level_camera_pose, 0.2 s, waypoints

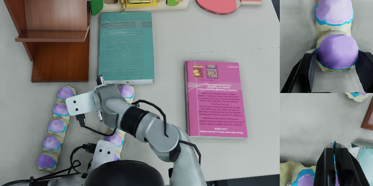R -83 820 362, -25 90 37, -29 -43 85, 3. L -43 842 196, 16 76 63, 97 1 -25, 45. Camera 854, 4 91 42, 100 -5 0
R479705341475590537471457585003 L489711299516576563597501475045

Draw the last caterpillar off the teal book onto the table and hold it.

R481704344473586543494454589000 L489711298517577562596500473040
